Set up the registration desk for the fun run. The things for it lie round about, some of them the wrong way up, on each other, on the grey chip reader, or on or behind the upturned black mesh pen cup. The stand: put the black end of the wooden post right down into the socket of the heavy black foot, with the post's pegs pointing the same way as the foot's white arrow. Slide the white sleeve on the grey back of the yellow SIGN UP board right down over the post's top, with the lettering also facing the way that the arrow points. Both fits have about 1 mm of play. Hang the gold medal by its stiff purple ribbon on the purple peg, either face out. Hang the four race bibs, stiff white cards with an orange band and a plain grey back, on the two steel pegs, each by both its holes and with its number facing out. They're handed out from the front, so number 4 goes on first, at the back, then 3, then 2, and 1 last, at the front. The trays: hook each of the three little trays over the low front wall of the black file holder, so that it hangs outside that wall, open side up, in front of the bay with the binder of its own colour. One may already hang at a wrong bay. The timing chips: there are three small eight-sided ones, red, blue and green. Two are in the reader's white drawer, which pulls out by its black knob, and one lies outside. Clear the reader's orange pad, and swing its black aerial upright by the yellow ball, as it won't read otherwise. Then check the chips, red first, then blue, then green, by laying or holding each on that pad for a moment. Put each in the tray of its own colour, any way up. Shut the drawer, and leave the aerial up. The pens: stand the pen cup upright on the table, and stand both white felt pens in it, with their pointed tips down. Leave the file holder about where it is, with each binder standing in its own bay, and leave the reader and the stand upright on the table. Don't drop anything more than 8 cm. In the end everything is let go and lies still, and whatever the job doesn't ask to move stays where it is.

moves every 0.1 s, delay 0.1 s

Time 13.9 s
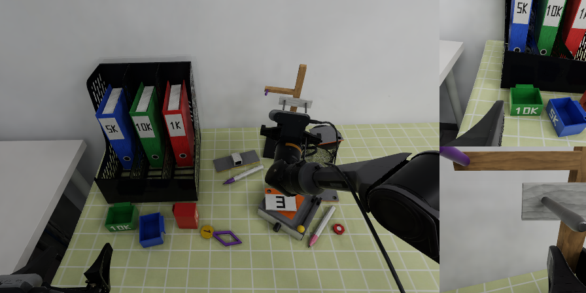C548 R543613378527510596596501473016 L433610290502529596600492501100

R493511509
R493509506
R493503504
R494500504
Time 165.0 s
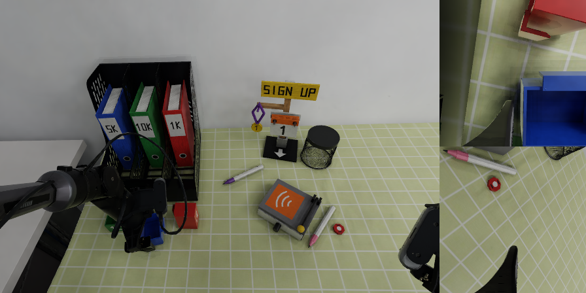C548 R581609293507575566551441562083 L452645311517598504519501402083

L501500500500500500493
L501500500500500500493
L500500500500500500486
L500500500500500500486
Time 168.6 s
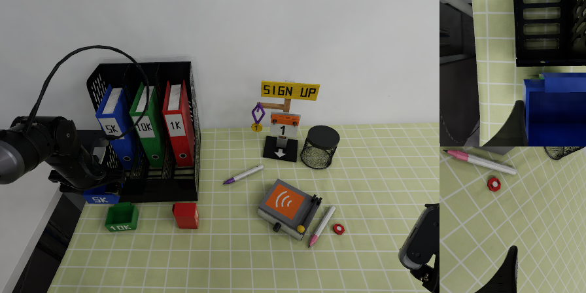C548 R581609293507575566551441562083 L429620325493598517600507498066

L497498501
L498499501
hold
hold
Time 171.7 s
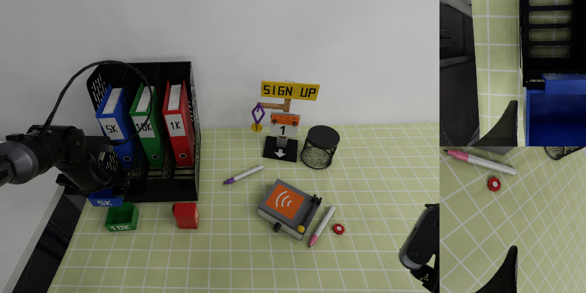C548 R581609293507575566551441562083 L427627327492598518600509498076

hold
hold
hold
hold
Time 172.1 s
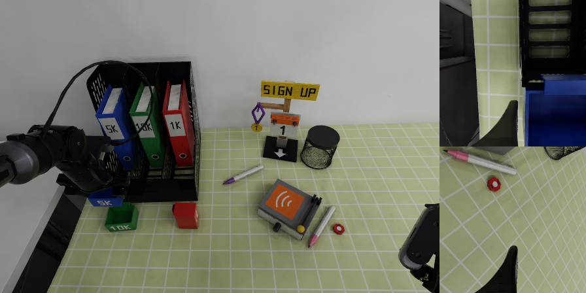C548 R581609293507575566551441562083 L427627327491598518600509499076

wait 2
L501489498
L502478496
L507468492502501498500
L511460488505502496500
L521466480512504491500
L530473474518505487500
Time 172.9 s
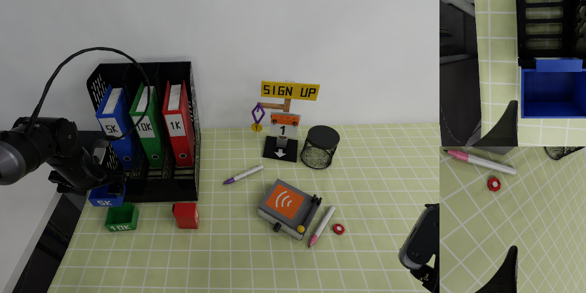C548 R581609293507575566551441562083 L429619324493598519600508498076

L534489474522505485500
L533499479524504485500
L525512490524501489500
L518520498524498492500
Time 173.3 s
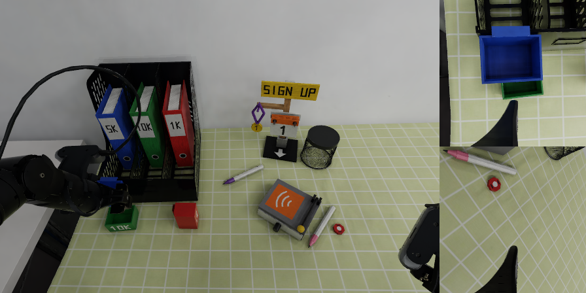C548 R581609293507575566551441562083 L439617314509592538600493494076

L505526502523495497500
L496529503522493501500
L485526500520491505500
L479522497518490507500
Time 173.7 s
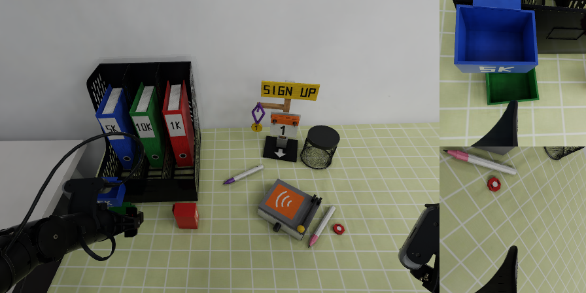C548 R581609293507575566551441562083 L441628312509581557600491496076

L478515495513491508500
L480510495510493508500
L484504496507494506500
L487502497505496505500
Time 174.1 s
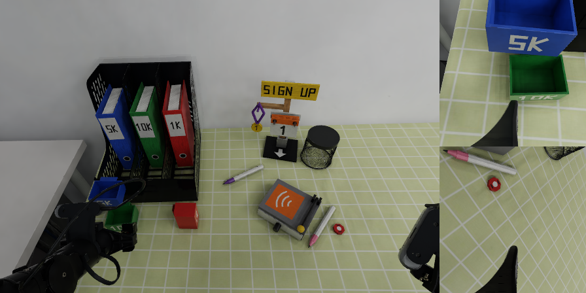C548 R581609293507575566551441562083 L435634309499573568600499503076

L492500499503498503500
L495499501502498502500
L497499502
L497499501
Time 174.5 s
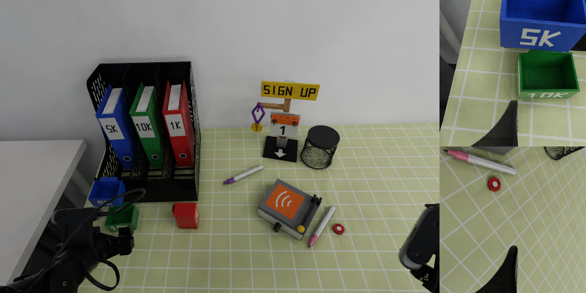C548 R581609293507575566551441562083 L433635309495571570600501506076

L497499501
L498499501
L498499501
hold
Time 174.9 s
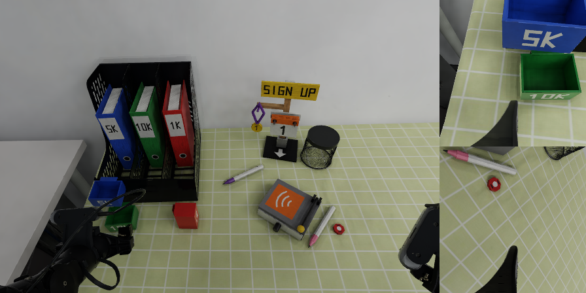C548 R581609293507575566551441562083 L433635309494571570600502506076

hold
hold
hold
L499504504
L499508508
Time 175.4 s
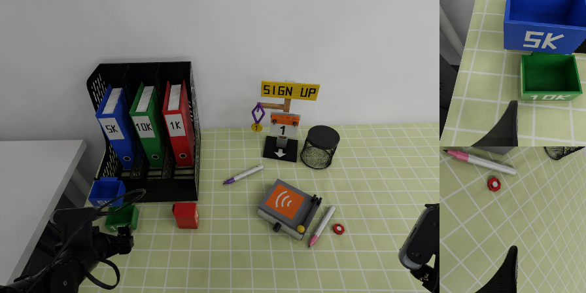C548 R581609293507575566551441562083 L433635309494571570600502507076

L499514516
L500516522
L501513524
L501509523503500499500
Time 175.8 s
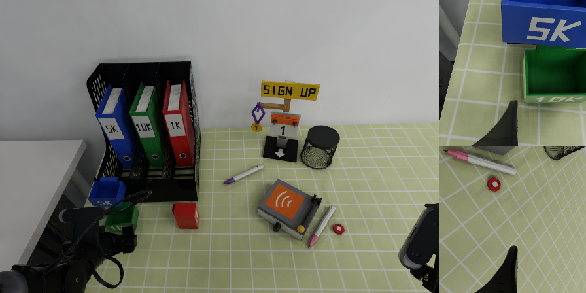C548 R581609293507575566551441562083 L432642313493573568600503506076

L500505518503500499500
L500502514
L501499511
L501497508
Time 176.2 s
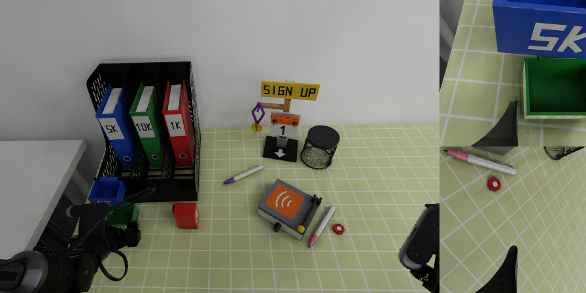C548 R581609293507575566551441562083 L432644316494572569600503506076

L501497506
L501496506
L501496505
L501497505
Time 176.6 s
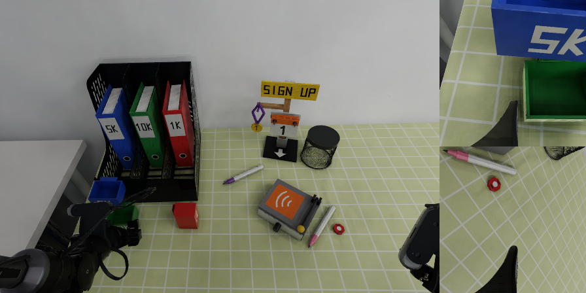C548 R581609293507575566551441562083 L432644317494572569600503506076

L501497504
L500498503
L500499502
hold
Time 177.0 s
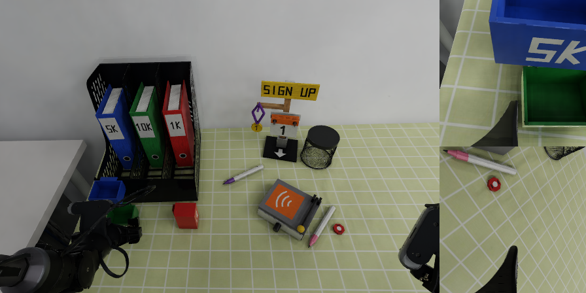C548 R581609293507575566551441562083 L433643318494571570600502506076

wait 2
L500500500500500500493
L500500500500500500493
L500500500500500500486
L500500500500500500486
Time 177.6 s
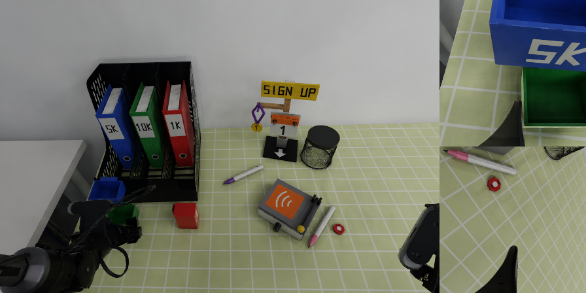C548 R581609293507575566551441562083 L433643318494571570600502506068

L500500500500500500489
L500500500500500500493
L500500500500500500493
L500500500500500500493
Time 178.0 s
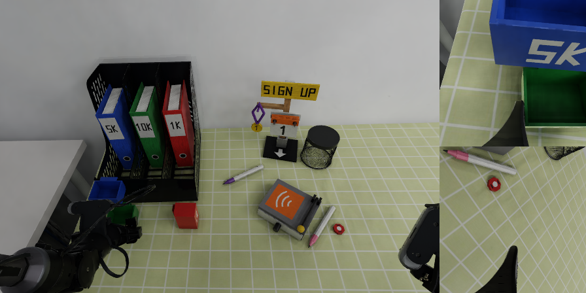C548 R581609293507575566551441562083 L433643318494571570600502506066

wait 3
L503496494
L506492488500500501490
L511488476500500500490
L514488465
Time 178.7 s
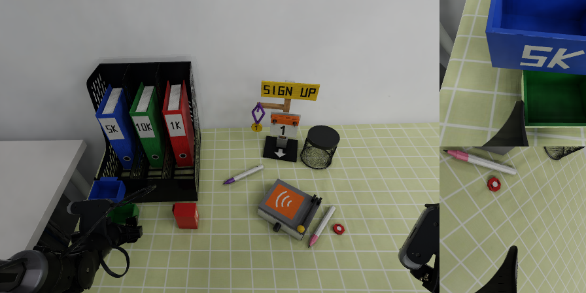C548 R581609293507575566551441562083 L434641317494570572600502506066

L520487463497502492490
L524486465496503485490
L528483469494506482490
L529482471493508482490
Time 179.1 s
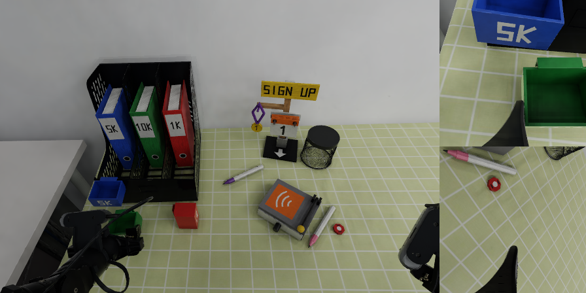C548 R581609293507575566551441562083 L440634308502570572600493505066

L527485479491509488490
L525486488490510494490
L518488499491508501490
L511490506492506507490
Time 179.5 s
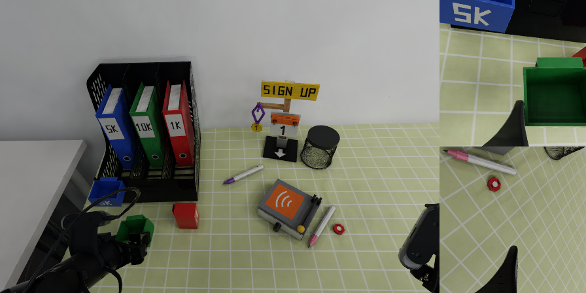C548 R581609293507575566551441562083 L449629302518575564598479497066

L503491515495503512490
L499491521497501515490
L496487528501498516490
L495482534505496516490
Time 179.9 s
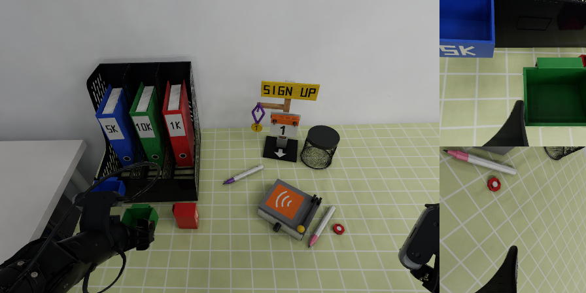C548 R581609293507575566551441562083 L450625309509580560600493494066

L496477538510495514490
L498475540512495513490
L498485529510496509490
L497495519507497506490
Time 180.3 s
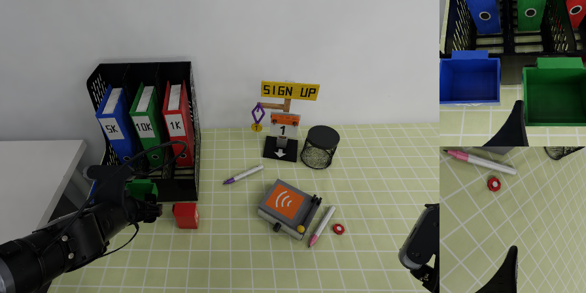C548 R581609293507575566551441562083 L450618322497572569600507497066

L496503509503498503490
L496506504
L497505501
L497504499
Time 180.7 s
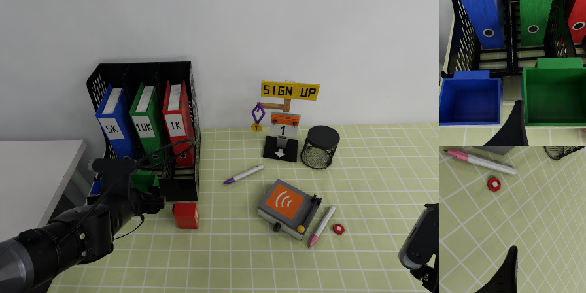C548 R581609293507575566551441562083 L450619324495570571600508499066

L497503498
L497503497
L496503497
L496504497
L497503498
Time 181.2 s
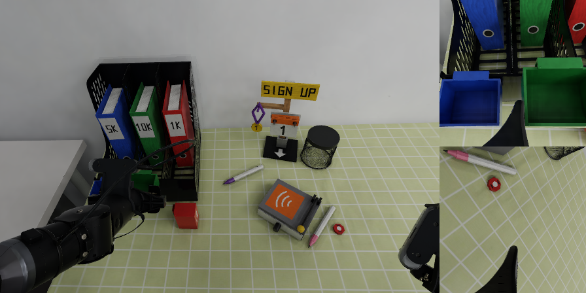C548 R581609293507575566551441562083 L450619324495570571600508499066

L498502499
hold
hold
L500502501
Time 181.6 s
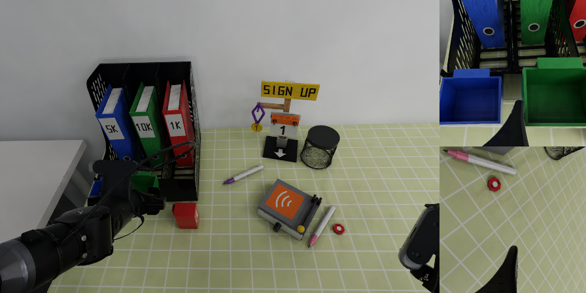C548 R581609293507575566551441562083 L450620324495570571600509498066

L500503502
L500505503499499500490
L500507503
L500506503
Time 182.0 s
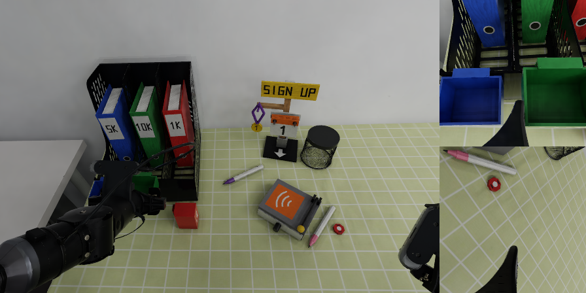C548 R581609293507575566551441562083 L450621324494571571600509499066

L500504503
L501505502
L502507501
L502510500
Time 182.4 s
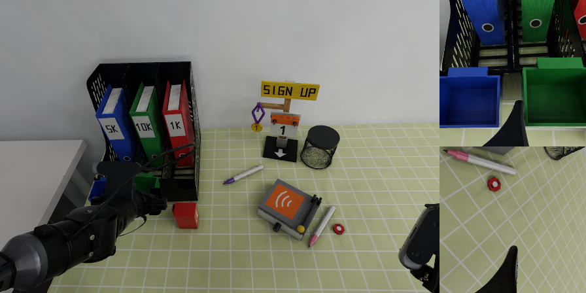C548 R581609293507575566551441562083 L450623325494571570600509499066

L501511500
L501510500
L501508499
L501505499
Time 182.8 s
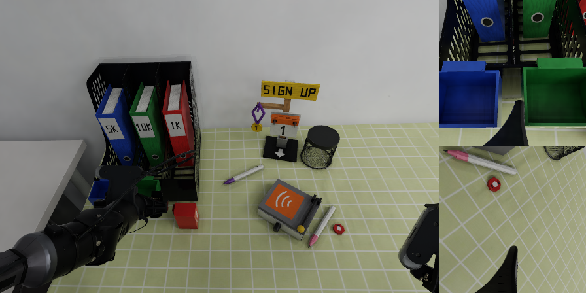C548 R581609293507575566551441562083 L450626325494571570600509500066

L501502499
hold
hold
hold
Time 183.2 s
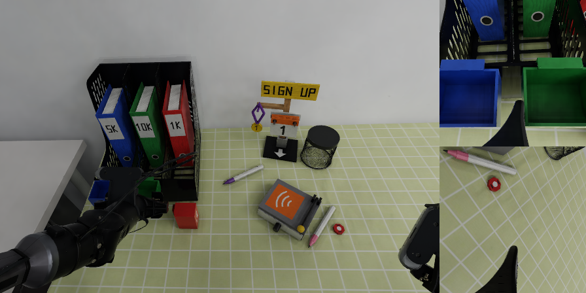C548 R581609293507575566551441562083 L450627325494570571600509500066

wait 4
L501501500499500500514
L501501500499500500511
L501501500499500500506
hold
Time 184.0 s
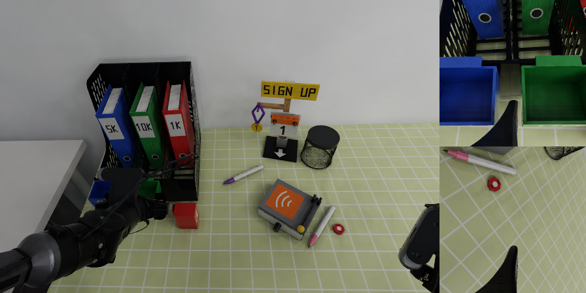C548 R581609293507575566551441562083 L450628325494571570600509499076

L499498502
L499498502
L499498502
L500498502
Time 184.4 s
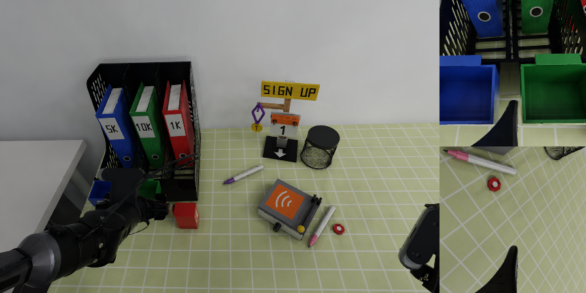C548 R581609293507575566551441562083 L450627325494572570600509499076

L500498501
L500498501
L500498501
L500498501
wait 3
L500493497501500500500
L500487493502499500500
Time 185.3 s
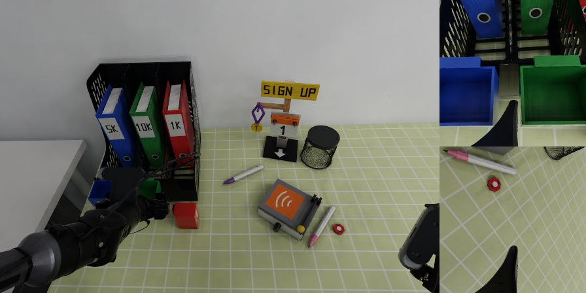C548 R581609293507575566551441562083 L450627325494571570600509499076

L500480486
L500477480500498501500
L503482483494497502500
L506487489489495502500
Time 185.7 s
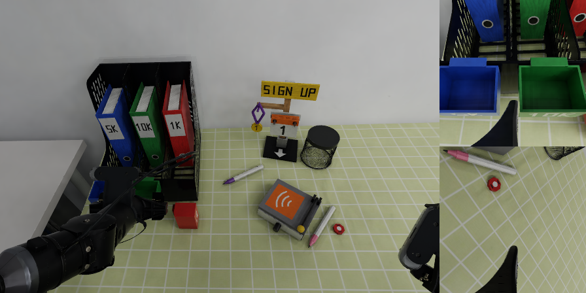C548 R581609293507575566551441562083 L451620321493571570600509501076

L516495495482495502493
L525502497476496501493
L537509495471500499494
L545513491469504496500
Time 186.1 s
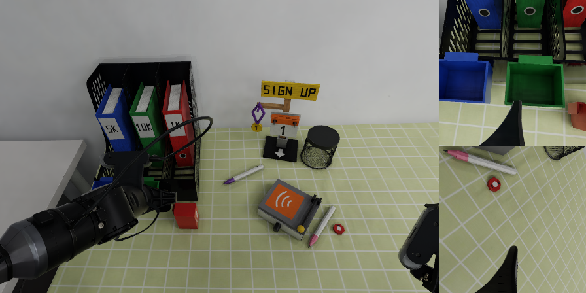C548 R581609293507575566551441562083 L457618321490582556599509505069

L543512488474507495500
L537510487479507495500
L527507489485506496500
L519505492489505497500
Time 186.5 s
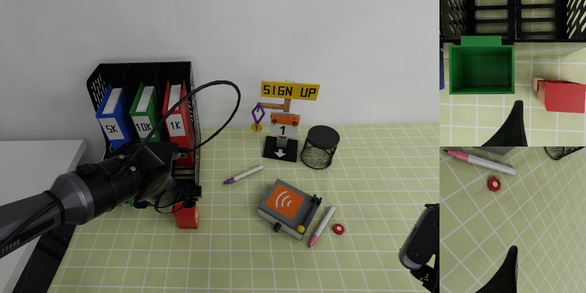C548 R581609293507575566551441562083 L470620318497595532600504498067

L511504494494503498500
L505504496497502500500
L501504497
L501503498
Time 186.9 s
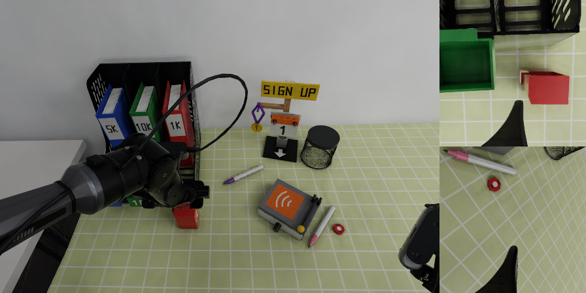C548 R581609293507575566551441562083 L473621317500596527600501495067

L501503498
L500503498
L500502499
hold
hold
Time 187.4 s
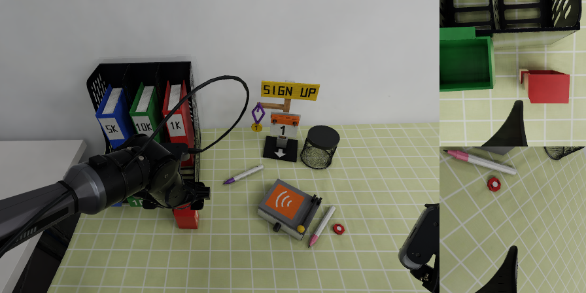C548 R581609293507575566551441562083 L473621316500597526600502494067

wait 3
L499506502
L499512504
L500521507
L500528509
L499527508
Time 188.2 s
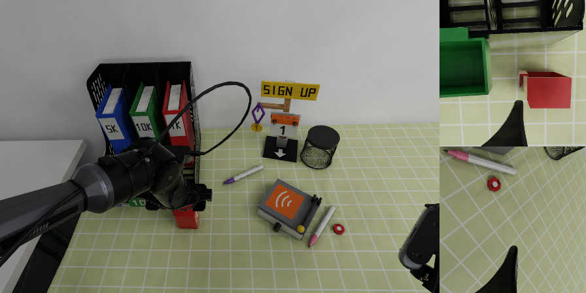C548 R581609293507575566551441562083 L474626318500597525600502493067

L498523507
L498516506
L498512505
L498508503
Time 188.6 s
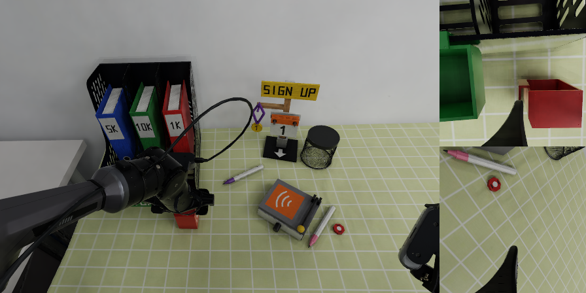C548 R581609293507575566551441562083 L475632319500597525600502493067

L497505501
L497503501
L497503501
L497503501
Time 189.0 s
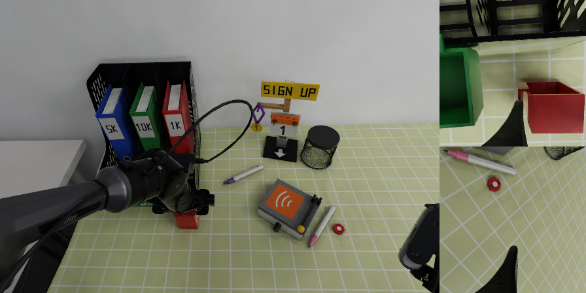C548 R581609293507575566551441562083 L475633320500597525600502493067

L497502501
L497502500
L498501500
hold
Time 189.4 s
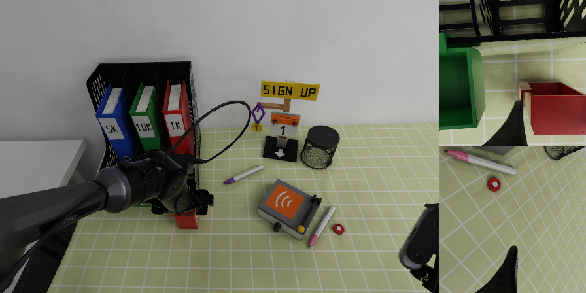C548 R581609293507575566551441562083 L474633320500597525600502494067

hold
hold
L500500500500500500493
L500500500500500500493
L500500500500500500486
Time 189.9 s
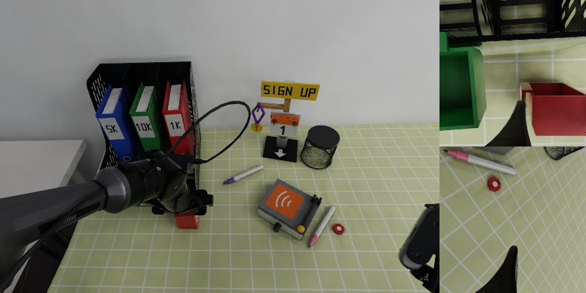C548 R581609293507575566551441562083 L474633320500597525600502494062

L500500500500500500486
L500500500500500500486
L500500500500500500489
L500500500500500500493
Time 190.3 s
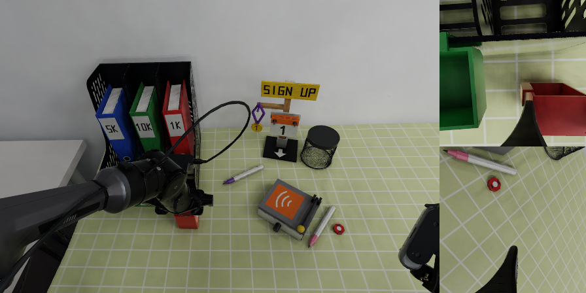C548 R581609293507575566551441562083 L474633320500597525600502494050

L500500500500500500493
L500500500500500500493
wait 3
R491502500497495501495 L500488500
R482504500493490502495 L500476500
